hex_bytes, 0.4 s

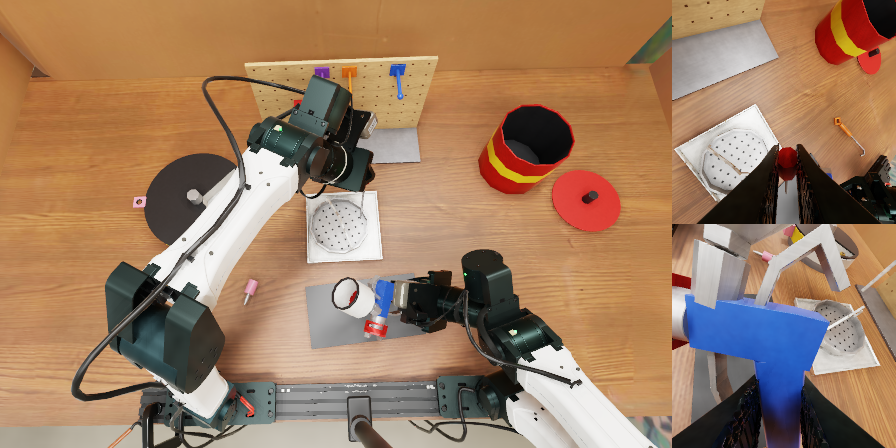R 103 713 122, -75 59 30, 11 -34 93, 28. L 43 613 310, 54 81 21, 80 -42 -43, 14. Camera 801, -1 94 34, 100 1 0

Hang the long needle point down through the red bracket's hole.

800800800800800800FFF9A36596CD937B2D8B8FFF
